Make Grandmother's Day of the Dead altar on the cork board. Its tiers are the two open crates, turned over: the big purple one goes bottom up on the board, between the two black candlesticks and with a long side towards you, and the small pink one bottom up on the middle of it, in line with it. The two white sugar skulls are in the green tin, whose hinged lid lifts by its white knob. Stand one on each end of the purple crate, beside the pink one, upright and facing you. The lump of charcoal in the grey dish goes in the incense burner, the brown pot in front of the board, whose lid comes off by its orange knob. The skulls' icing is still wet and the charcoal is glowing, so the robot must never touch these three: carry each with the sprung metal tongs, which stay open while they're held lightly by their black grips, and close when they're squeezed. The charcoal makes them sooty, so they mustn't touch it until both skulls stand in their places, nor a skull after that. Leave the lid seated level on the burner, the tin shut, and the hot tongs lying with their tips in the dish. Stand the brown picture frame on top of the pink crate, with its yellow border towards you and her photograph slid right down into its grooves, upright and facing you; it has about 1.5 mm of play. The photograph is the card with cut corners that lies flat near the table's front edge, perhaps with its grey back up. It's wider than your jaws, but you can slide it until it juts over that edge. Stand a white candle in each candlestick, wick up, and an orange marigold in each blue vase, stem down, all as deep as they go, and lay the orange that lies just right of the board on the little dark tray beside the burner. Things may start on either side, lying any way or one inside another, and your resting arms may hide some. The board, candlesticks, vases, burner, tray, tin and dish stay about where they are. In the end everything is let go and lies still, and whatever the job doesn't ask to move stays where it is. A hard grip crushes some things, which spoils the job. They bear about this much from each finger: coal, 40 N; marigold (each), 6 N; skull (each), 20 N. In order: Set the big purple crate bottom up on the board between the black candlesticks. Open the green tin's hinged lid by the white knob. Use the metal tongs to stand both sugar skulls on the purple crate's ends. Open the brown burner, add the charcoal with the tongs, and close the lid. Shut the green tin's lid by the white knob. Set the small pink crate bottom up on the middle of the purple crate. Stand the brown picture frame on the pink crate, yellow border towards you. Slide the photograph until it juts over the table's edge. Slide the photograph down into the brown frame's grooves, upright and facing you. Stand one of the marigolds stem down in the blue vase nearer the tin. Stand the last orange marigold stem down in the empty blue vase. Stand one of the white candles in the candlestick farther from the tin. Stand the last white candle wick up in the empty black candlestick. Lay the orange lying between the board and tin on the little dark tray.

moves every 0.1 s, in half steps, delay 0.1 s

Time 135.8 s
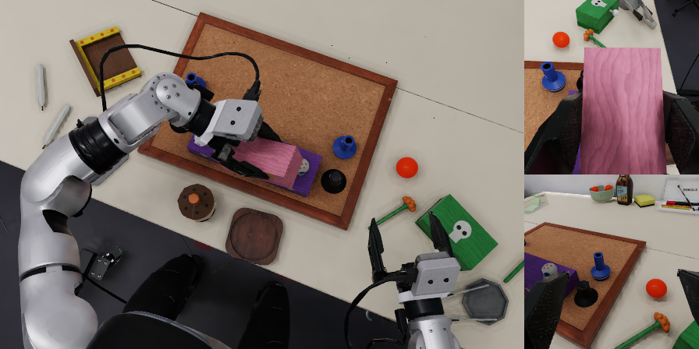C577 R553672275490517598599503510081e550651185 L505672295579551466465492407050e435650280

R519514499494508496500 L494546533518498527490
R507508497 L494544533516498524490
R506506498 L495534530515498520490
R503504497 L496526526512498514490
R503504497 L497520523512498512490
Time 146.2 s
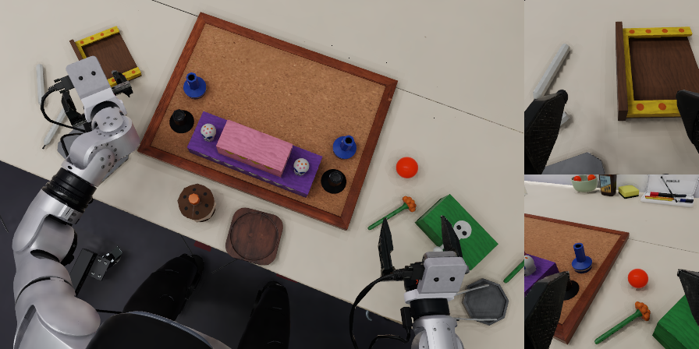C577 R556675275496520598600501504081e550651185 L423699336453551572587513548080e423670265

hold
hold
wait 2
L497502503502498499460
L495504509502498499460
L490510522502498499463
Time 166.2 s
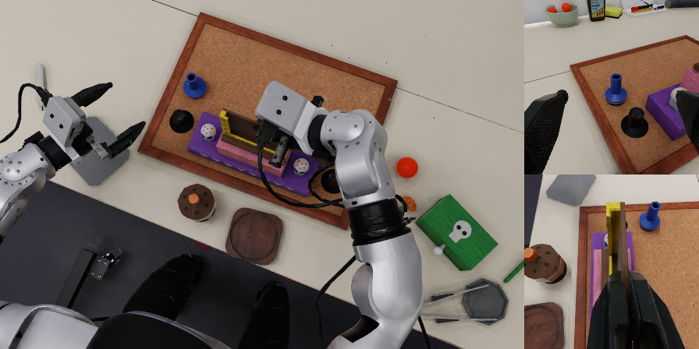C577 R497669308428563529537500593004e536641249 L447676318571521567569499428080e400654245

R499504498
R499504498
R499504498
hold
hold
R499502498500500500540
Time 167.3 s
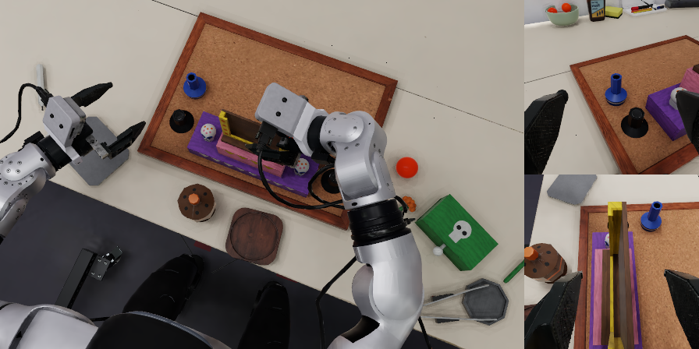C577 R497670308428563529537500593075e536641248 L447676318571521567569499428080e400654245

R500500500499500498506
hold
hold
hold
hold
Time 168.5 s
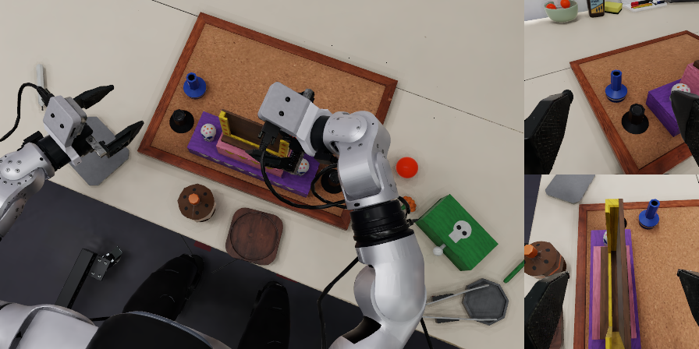C577 R500669307429564530538499593081e538641247 L447677318570527566569501427068e399652245

R553478467508518508500 L473534498467496529500
R549496462509524511500 L472534496467496529500
R547504463512528514500 L469534498467494529500
R547510463515532515500 L473532498468494528500
R546510464519536514500 L473534498467494529500
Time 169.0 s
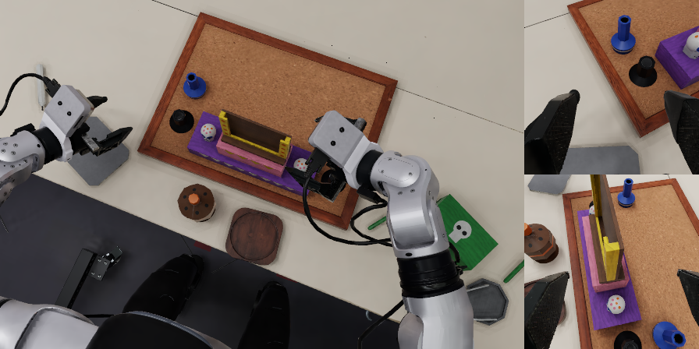C577 R517669299435558549557496582081e551643231 L441684317558560556569501428062e400642251

R548508465521538515500 L468540496465494530500
R547504467521536515500 L464544491464494532500
R550502468521538515500 L458550487463494535500
R552502470523538514500 L458552487462494538500
R554504469523540514500 L456550488462494538500
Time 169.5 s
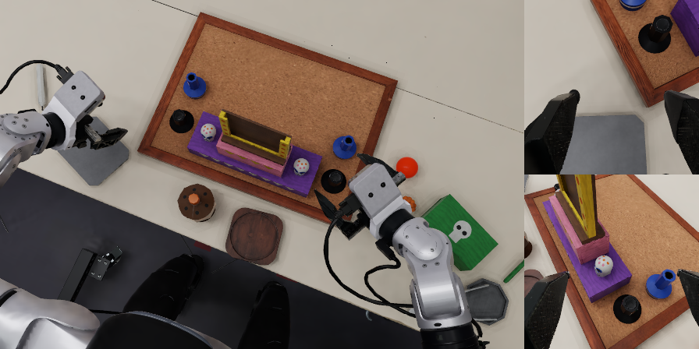C577 R529675290448548570578494562081e556646212 L437689316544579542570500428062e404640258

R558502472525540513500 L454548489462494540500
R559500471525540513500 L452544490464494539500
R564502471525542513500 L455540491467494540500
R562502472522540512500 L465526493477496529500
R555500477519534509500 L474514496489496515500
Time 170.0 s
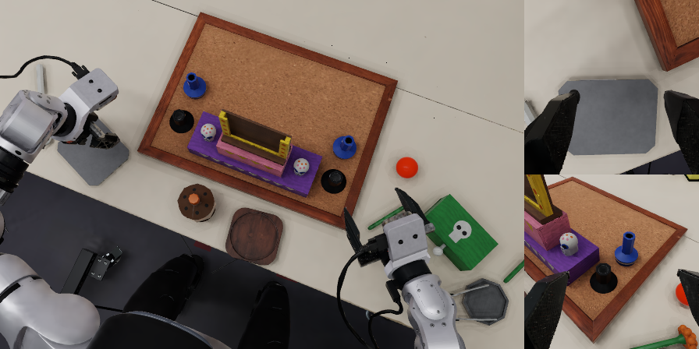C577 R544680281472533590595496531081e555645198 L430698314519596518571499429062e411644267

R546500481516528506500 L486502502498498505500
R534498488510518504500 L498498505
R530502488508516503500 L498498505
R529506486506516504500 L500496504
R528510484504516505500 L500496504
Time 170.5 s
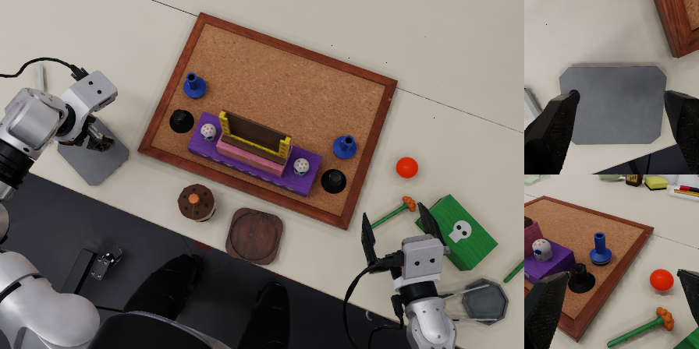C577 R550680278483524596598497518081e554645194 L429699313517597517571499430062e412644268

R524508486503514503500 L500496504
R522508486503512503500 L500496504
R522508486503512503500
R522508486503512503500
R521510487501512502500
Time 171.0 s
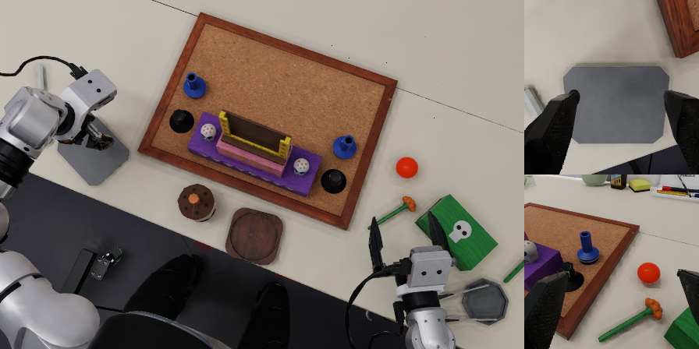C577 R554681276491521597600499510081e554647192 L429699314517597518572500430062e412644268

R515508489500508500500
R510506492
R508506492
R508506492
R508506492
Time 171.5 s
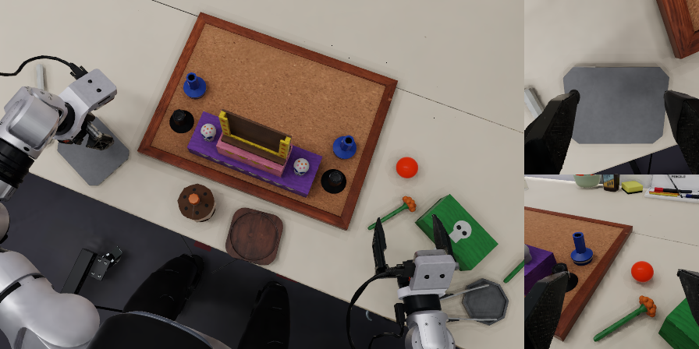C577 R556681276494519598600500506081e553647192 L429699314517597518572500430062e412644268

R505508491
R504504494
hold
hold
hold
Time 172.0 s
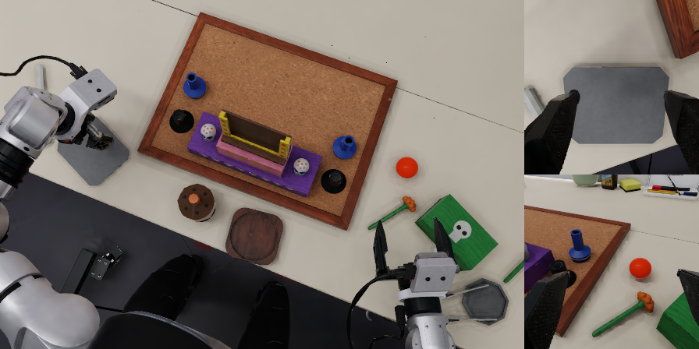C577 R556682275495520598600500505081e553647191 L429699314517597518572500430062e412644269

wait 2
L508520510
L517534519
L511530517
L502526516
L502526514
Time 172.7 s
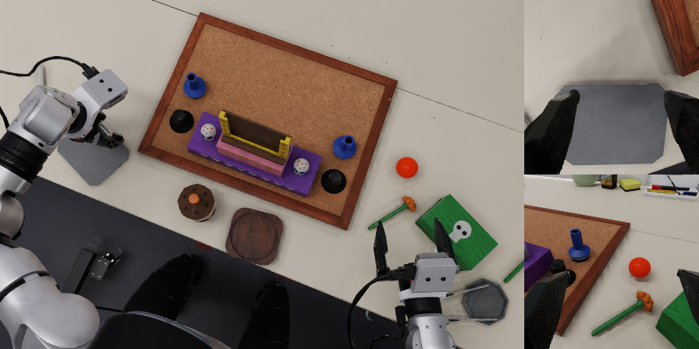C577 R556682275495520598600500505081e553647191 L432703316518597517571499430062e415647271

L506526515500498504500
L501516513
L498514505
L494516500
L498518501
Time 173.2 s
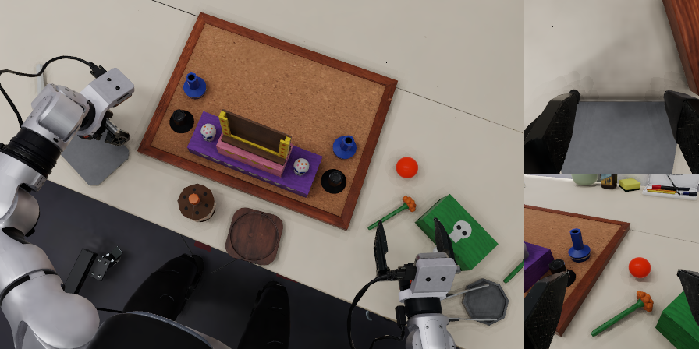C577 R556682275495520598600500505081e553647191 L433708319516597517572500430062e419650273

L497522497
L493524494
L492524492
L492518492
L492514492
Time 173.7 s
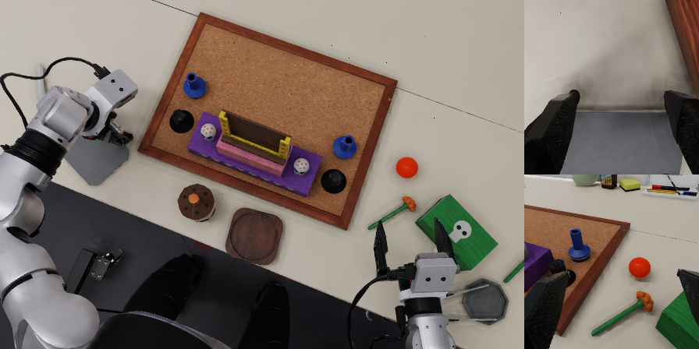C577 R556682275495520598600500505081e553647191 L433710319517597518572501430062e419651273

L492510492
L493508494
L493510494
L492510492
L497508493
L498504496
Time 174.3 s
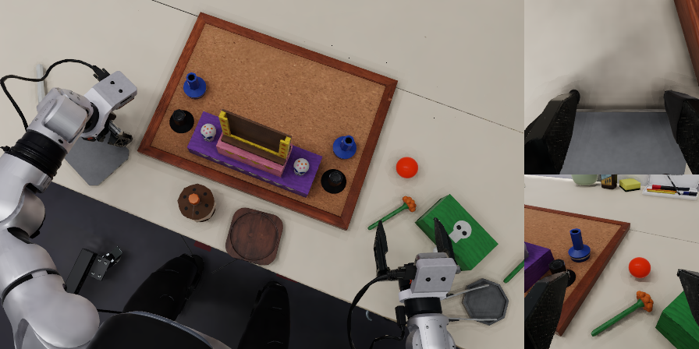C577 R556682275495520598600500505081e553647191 L433711319516597518572501431062e419652273

L498504494
L498504494
L498504496
L498504496
L498504496
L498502496
L498502496
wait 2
L491504489
L483504481
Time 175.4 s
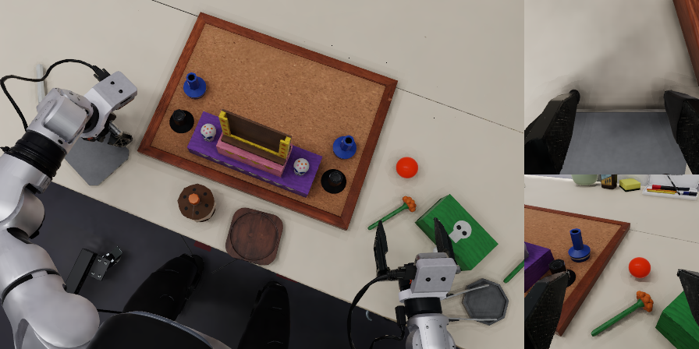C577 R556682275495520598600500505081e553647191 L432711319517597518571501430062e418652272

L476504469
L473504461
L474502459
L476504458
L479504461
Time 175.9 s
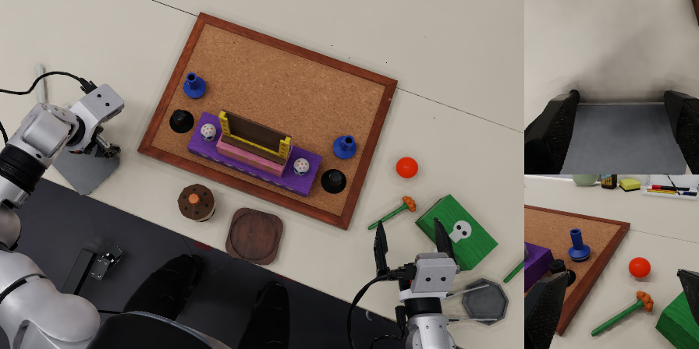C577 R556682275495520598600500505081e553647191 L427711313516597519571502430062e412650267

L484504466
L485504469
L492502480
L492504482
L490504482
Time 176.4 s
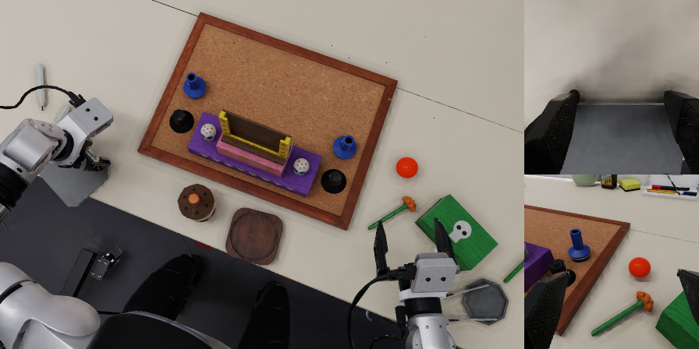C577 R556682275495520598600500505081e553647191 L424711308517597519571502430062e407648262

L490504480
L488504481
L487504479
L489504483
L493502488
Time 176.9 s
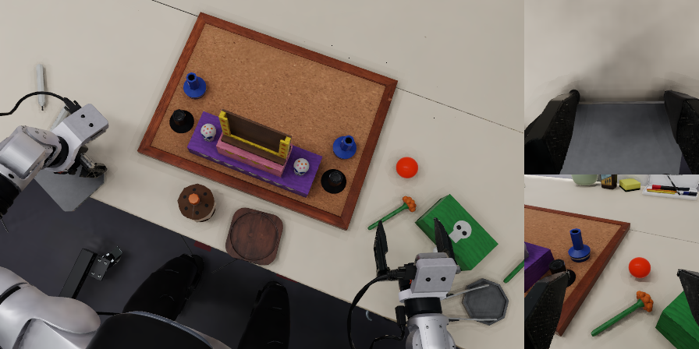C577 R556682275495520598600500505081e553647191 L422711305517597519571501430062e406647260

L494502492
L494504492
L495504493
L496502495
L496502495
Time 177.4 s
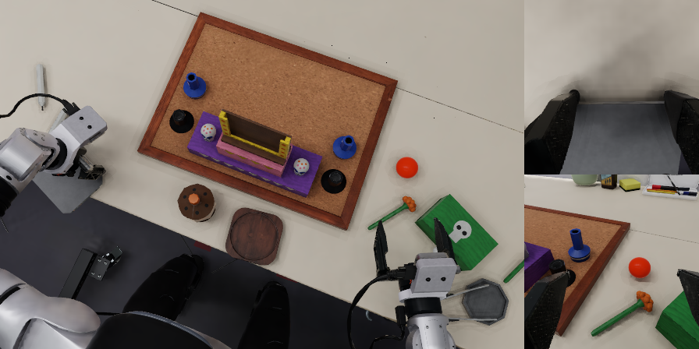C577 R556682275495520598600500505081e553647191 L422711304517597519571501430062e405646260

L495504493
L495504493
L496502495
L496502495
L495504493
L495504493
L496502495
L501502502
L508502508
L511504511
L516504513
L518498512
L521494513
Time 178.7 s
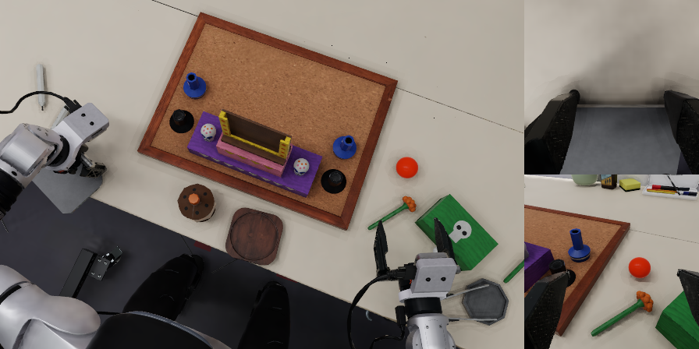C577 R556682275495520598600500505081e553647191 L422711305515598517573501432062e407647262

L520482511503504497500
L519468514503504497500
L517454510508504499500
L512444514513504501500
L514444512521504504500
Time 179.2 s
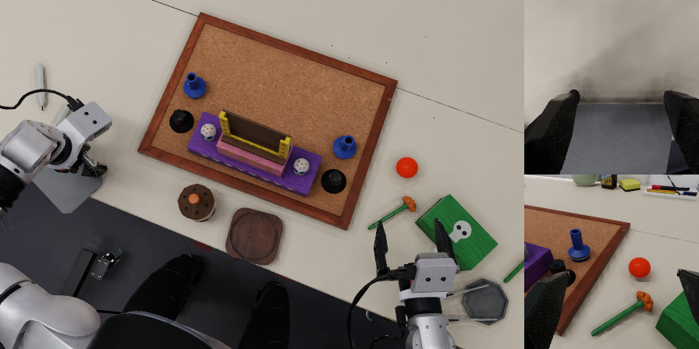C577 R556682275495520598600500505081e553647191 L423707305513598516572502431062e406646261

L510452504525504509500
L509464496531506513500
L513470495538508514500
L518474492545510514500
L520474492548510512500
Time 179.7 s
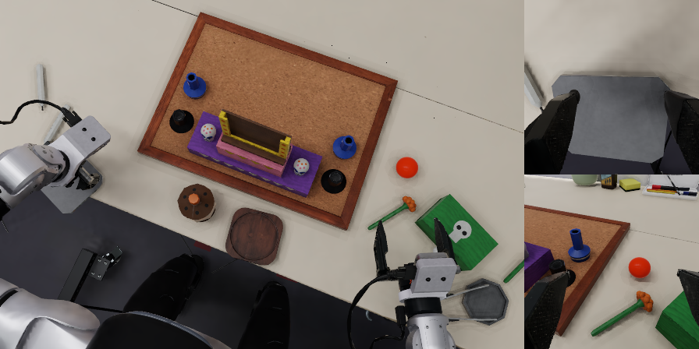C577 R556682275495520598600500505081e553647191 L421704299500596529569521431062e403641255

L523474482551510509500
L529472481555512503500e475512439
L535466481563514495500e466544412
L525462483568516496500
L514472486546514502500
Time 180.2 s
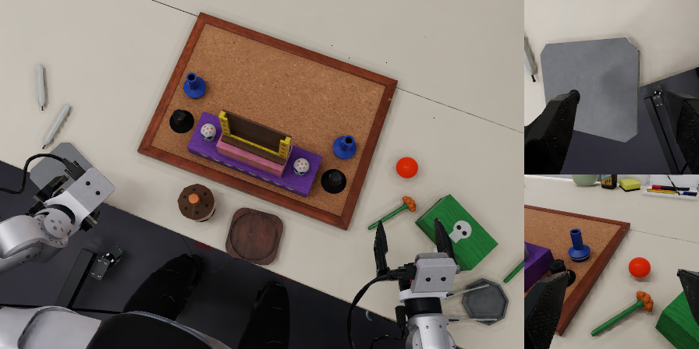C577 R556682275495520598600500505081e553647191 L420706287494583555564545438062e398640242

L517474484546514500500
L512490460541512500500
L509496459532508498500
L514496462535508501500
L508502451537504506500
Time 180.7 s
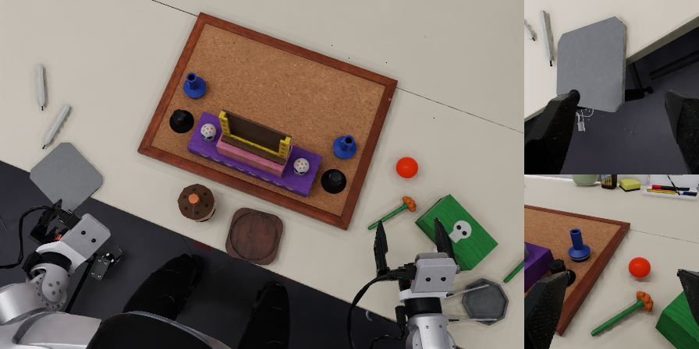C577 R556682275495520598600500505081e553647191 L419704278495565576559563450062e396643226

L503510445537500515500
L506510452534498520500
L508508468532496524500
L507510475528494530500
L508508488523494534500
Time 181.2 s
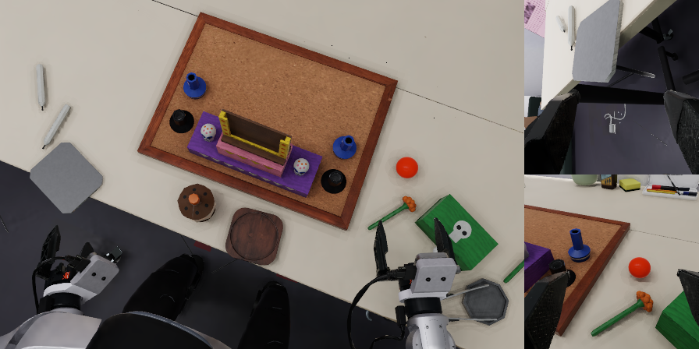C577 R556682275495520598600500505081e553647191 L418707269483542589550582471062e400654215

L507508495522492536500
L505506502520492537500
L505506507518492538500
L506506515516492539500
L507506517515494537500
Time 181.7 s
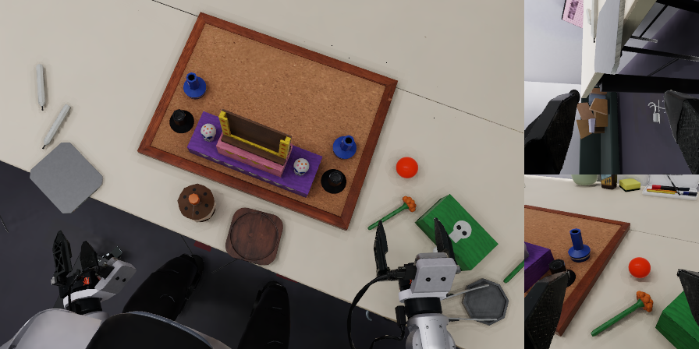C577 R556682275495520598600500505081e553647191 L417709269463518591523597490062e410668212

L508502514511496526500
L507500512510500518500e530524494
L509498516511500515500e530522494
L508498520511500517500
L508498525511500517500
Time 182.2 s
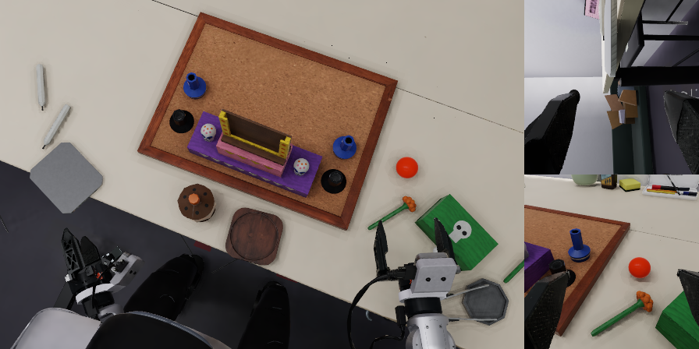C577 R556682275495520598600500505081e553647191 L417711271458508590507600495062e416675212

L508498520510498513500
L508496514507500506500
L509494507
L512492508506504498500
L512492508506504498500
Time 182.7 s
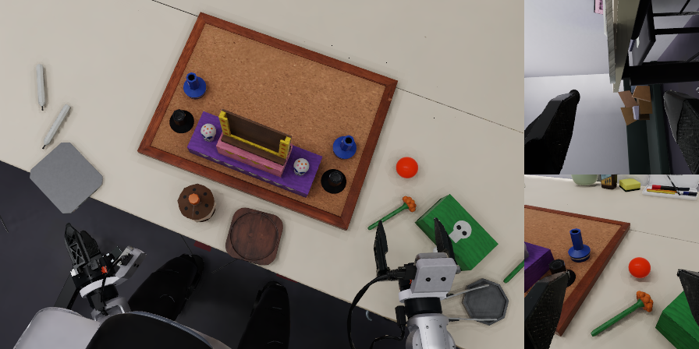C577 R556682275495520598600500505081e553647191 L417712273455502589499600497062e419678214

L512492508506504498500
L509494507503504497500
L509496505
L505498502
hold
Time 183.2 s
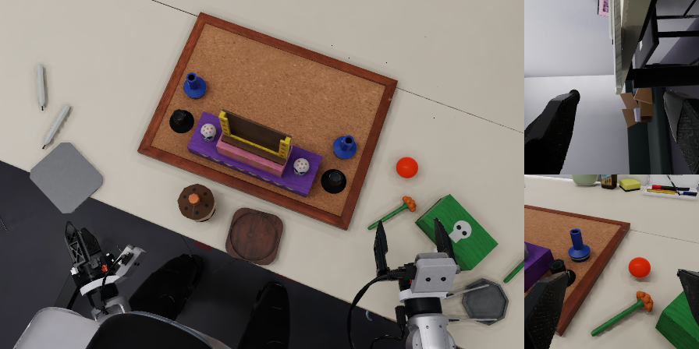C577 R556682275495520598600500505081e553647191 L418710274456500590499600499062e419678214

hold
hold
hold
L498498505502500499469
L496496510502498499469
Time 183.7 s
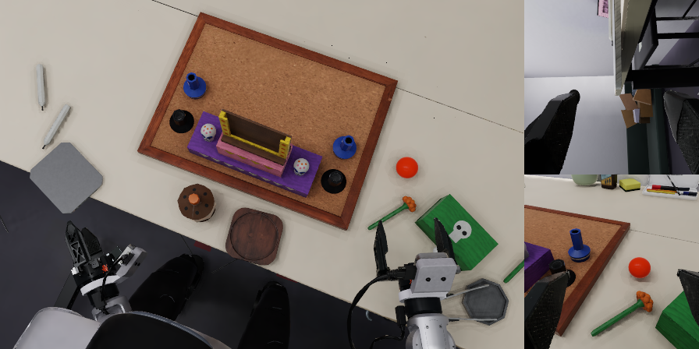C577 R556682275495520598600500505081e553647191 L418710274457500590499600499056e419678214

L488494524502498499482
L483492531
L478494531
L480498524
L481500521
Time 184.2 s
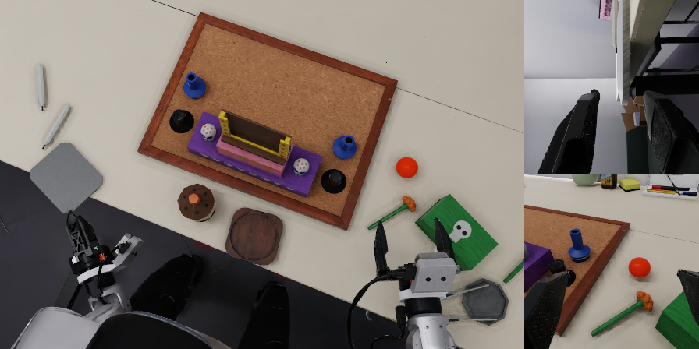C577 R556682275495520598600500505081e553647191 L417709279458500591500600500032e418679217

L484500518
L485500517e502502504
L485500515
L485494517
L485496517
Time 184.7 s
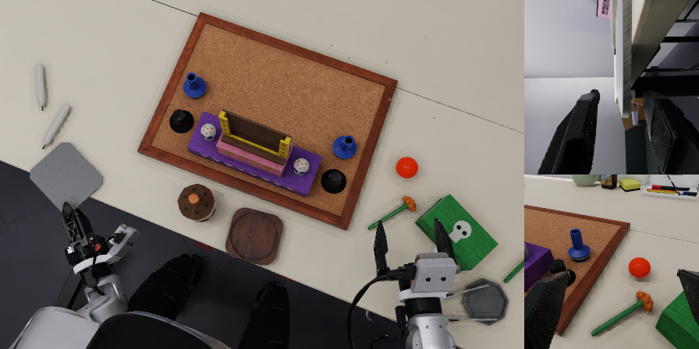C577 R556682275495520598600500505081e553647191 L414710283457501590501600499032e417679219

L490496513
L492498508
L493498503
L493498503
L493498503
L493498503
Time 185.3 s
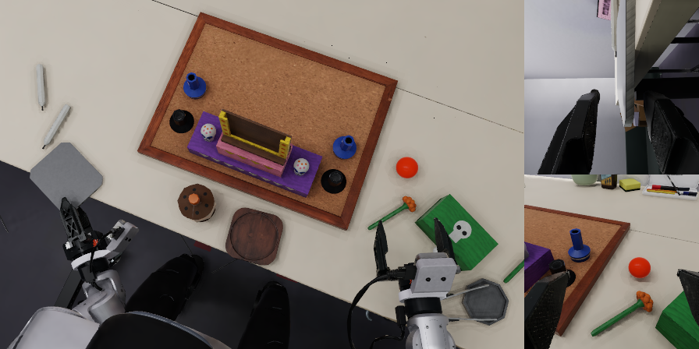C577 R556682275495520598600500505081e553647191 L414709285457501590501600500032e417679220

L494498500
hold
hold
hold
L500500500502500499467
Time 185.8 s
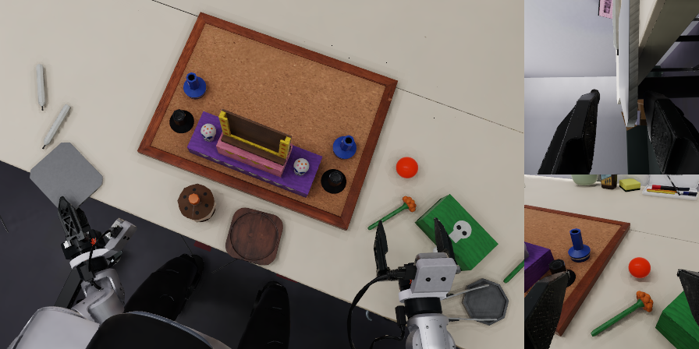C577 R556682275495520598600500505081e553647191 L413709285456500590500600500032e417679220

L500500500502500499467
L500500500500500500482
L502500499500498500495
L500500500500498500495
L500500500500500500495
